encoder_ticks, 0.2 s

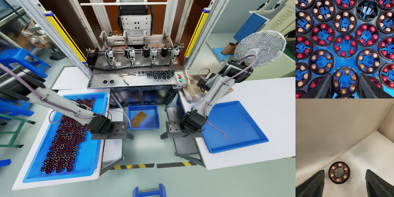R joints -40 143 65 38 -6 -5, 416 -551 -74, 66 -40 -64, -53 -85 -1, 52. L joints 63 125 24 44 0 -1, 139 509 -91, 23 48 -84, 90 -44 0, 34. Camera -87 0 565, 47 -1 -88, -2 -100 1
1596,3674,2787,2482,1976,1996,52,2762,3472,2316,2547,2043,2038,34

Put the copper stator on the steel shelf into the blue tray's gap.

1596,3674,2787,2482,1976,1996,52,2762,3497,2325,2574,2042,2040,28
